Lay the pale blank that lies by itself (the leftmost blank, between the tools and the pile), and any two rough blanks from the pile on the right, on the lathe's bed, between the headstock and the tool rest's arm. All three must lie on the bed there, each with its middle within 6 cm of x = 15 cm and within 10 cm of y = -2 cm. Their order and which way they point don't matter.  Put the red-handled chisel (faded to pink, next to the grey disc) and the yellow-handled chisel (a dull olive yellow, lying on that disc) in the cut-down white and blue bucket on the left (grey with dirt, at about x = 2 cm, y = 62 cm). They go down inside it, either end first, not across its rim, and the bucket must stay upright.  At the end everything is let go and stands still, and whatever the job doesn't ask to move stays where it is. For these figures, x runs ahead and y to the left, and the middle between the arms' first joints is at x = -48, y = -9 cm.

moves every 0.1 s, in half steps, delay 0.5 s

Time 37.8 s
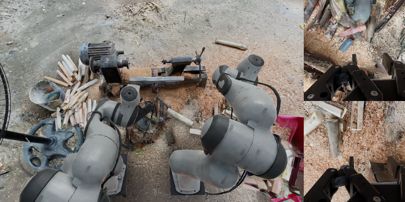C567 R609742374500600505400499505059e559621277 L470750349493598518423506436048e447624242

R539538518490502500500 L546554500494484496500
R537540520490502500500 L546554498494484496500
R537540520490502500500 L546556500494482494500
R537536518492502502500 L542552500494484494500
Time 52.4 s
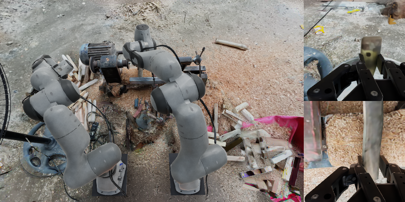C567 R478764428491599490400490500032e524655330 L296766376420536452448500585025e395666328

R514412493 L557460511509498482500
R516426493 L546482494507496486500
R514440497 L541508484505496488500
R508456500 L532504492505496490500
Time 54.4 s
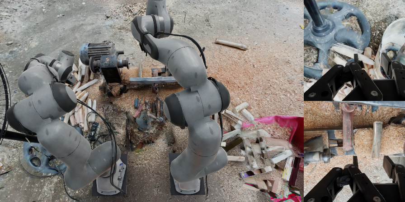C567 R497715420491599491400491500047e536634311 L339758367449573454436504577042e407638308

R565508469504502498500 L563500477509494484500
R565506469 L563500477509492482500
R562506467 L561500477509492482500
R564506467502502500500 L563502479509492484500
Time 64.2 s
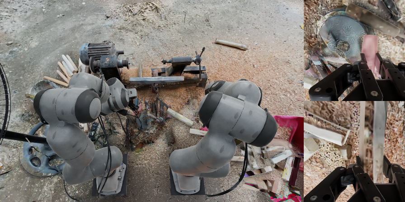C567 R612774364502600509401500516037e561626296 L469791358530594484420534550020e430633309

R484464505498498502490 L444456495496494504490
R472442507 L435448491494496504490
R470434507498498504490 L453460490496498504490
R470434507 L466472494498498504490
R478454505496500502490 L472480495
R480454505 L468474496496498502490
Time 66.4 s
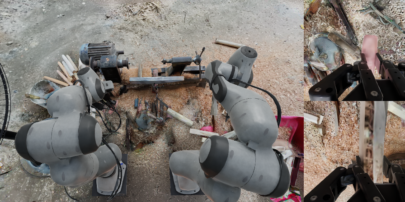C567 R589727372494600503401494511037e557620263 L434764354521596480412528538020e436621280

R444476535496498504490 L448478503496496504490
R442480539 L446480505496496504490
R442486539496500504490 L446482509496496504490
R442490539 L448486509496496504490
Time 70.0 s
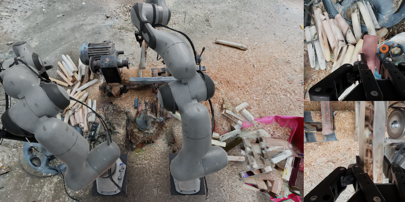C567 R484718439477597488403477502037e531654331 L335755376502594466400505508020e398644310

R482562497 L449500517496496504490
R488542499 L469500512
R490532498 L490500508
R490526498
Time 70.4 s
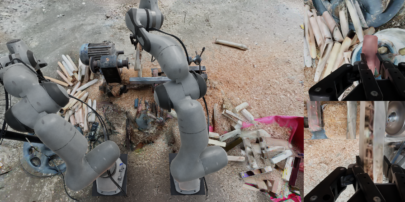C567 R476728441477596487403477501037e528663336 L324756380500593464400502505020e393652315

R490532498
R490530500
R494520500
R494516500
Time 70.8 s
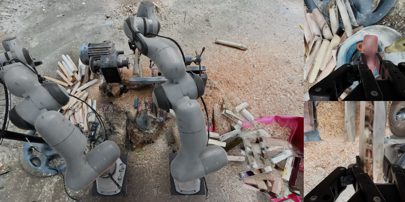C567 R473739441477596487403477502037e526664336 L315756382499593463400500503020e389659318

R494514500
R492516500
R494516500
R494514500
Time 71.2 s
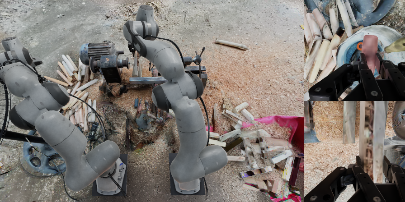C567 R472744440477596487403477502037e525665336 L315756382499593463400500503020e389659319

R496508500
R496502500
hold
hold
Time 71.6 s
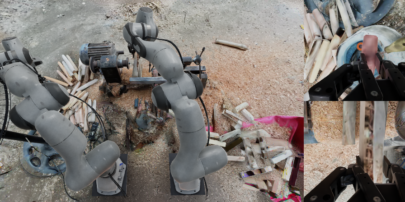C567 R471747440477596487403477502037e525665336 L315756382499593462400500503020e389659319

R496510500 L500530494494500494490
R492520498 L498560490489500489490
R492522500 L496564494489498489490
R490528500 L494558500496498494490
R488532499 L498550500498500498490
R486540497 L500568498498500498490
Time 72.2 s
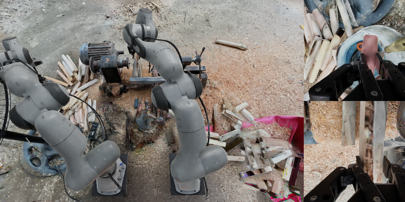C567 R471749440477596487403477502037e525666336 L316756382500592462400501503020e389661319

R484542499 L498580498
R486538499 L496572502
R488536499 L498560502
R492524500 L498540502
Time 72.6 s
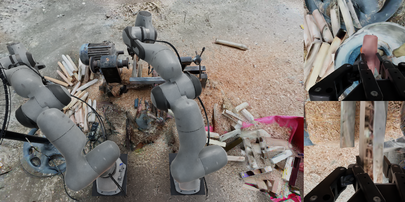C567 R469753440477596487403477502037e524667337 L315768381505590456400507502020e385672323

R496508500 L498534500
L498528500
L498532500
L498530502
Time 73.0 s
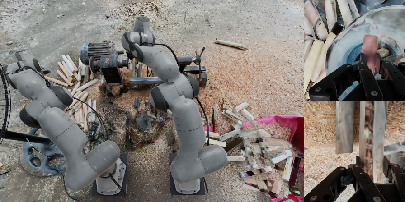C567 R467762439477596487403477502037e523670338 L315784380506589455400508503020e383679325

L498520502
L498514500
L498516500
L498516500
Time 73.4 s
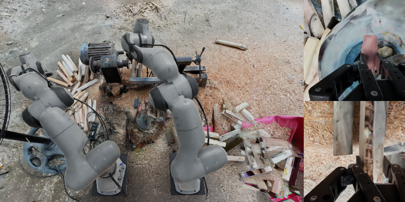C567 R466764439477596487403477502037e522671338 L316791380506589455400508502020e383683326

L498516500
L498514500
L498508502
L498504502
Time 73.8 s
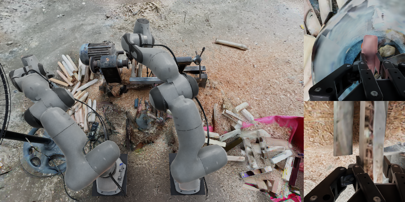C567 R466764439477596487403477502037e522671338 L316795380506589455400508502020e382686326

hold
hold
hold
R502492502500500500514 L500490498500500500514
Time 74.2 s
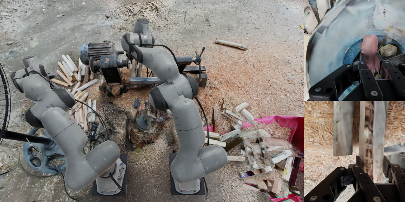C567 R466764439477596487403477502037e522671338 L316798380506589455400508502020e382688327

R504482502500500500510 L500482500500500500512
R510460504500500500510 L500464500500500500512
R514444503500500500505 L502454500500500500506
R522416505 L502424498
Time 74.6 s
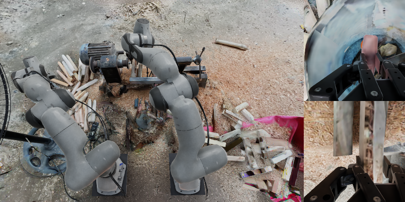C567 R466764439477596487403477502037e522671338 L315798381506589456400508502020e382689327

R528394507 L502398498
R532382508 L502380498
R530386509 L504386498
R532402500500498498500 L502394500506500500500
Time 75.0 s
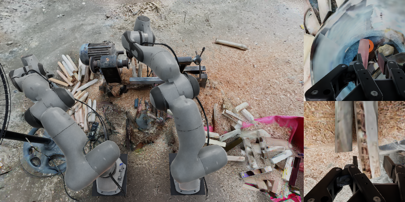C567 R467758440476596487403476502048e523669337 L315793381506589456400507502032e383685326

R536406490500496498500 L502392502512498501500
R544428466500492498500 L502398504524496503500
R550446449502488498500 L502412508532494506500
R547480440504488498500 L502442506532496506500
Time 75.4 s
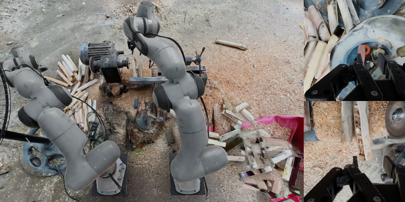C567 R472736441476596487403476502047e527663336 L315772381505589456400507502032e385674323

R541496440504488498500 L506456504528496505500
R539506440504488498500 L504466508526496505500
R541506442504488498500 L502482504514498503500
R541504440504488498500 L504496500
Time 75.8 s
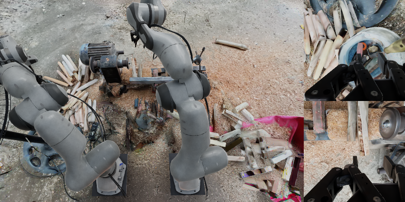C567 R480717437477596486403476498047e530656332 L314749383504594467400504501032e388659317

R541506440504488498500 L504506504
R539508442504488498500 L498502502
R539506440504488498500
R539504440504488498500
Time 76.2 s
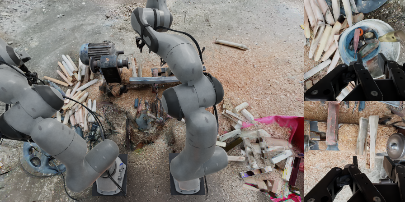C567 R489715425479597486403478489047e535640319 L314739384500599485400500498032e393646308

R541504440504490498500
R541506440504490498500
R541506440506488498500
R539506440506488498500
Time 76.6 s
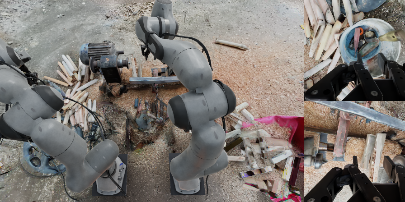C567 R496716412482597485404479479047e539631307 L315740384500599486400500498032e393645307

R539504438504488498500
R541504440504488498500
R541504442504488498500
R539506440504488498500
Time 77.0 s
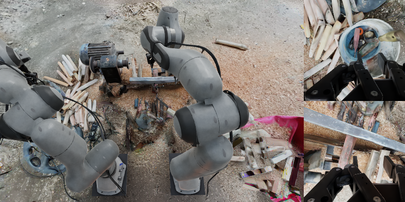C567 R504716399485598486406481471047e543625294 L315740384500599486400500498032e393645307

R539504440504488498500
R539506442504488498500
R541506442504488498500
R541508442504488498500
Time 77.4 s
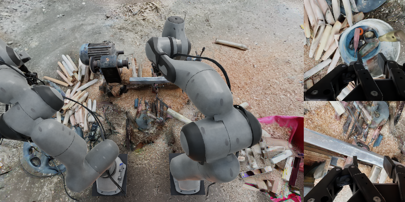C567 R512716386487598487409483463047e546621281 L315740384500599485400500498032e393645307

R539516444506486498500
R539526446506484498500
R538534450504484498500
R536544460504486498500
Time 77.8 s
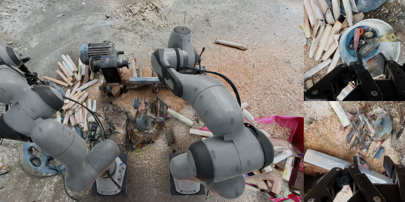C567 R520717374490599488412485454047e550620268 L315740384500599486400500498032e393645307

R532554468504486498500
R529560473506484498500
R523564483506486498500
R520564491504488498500
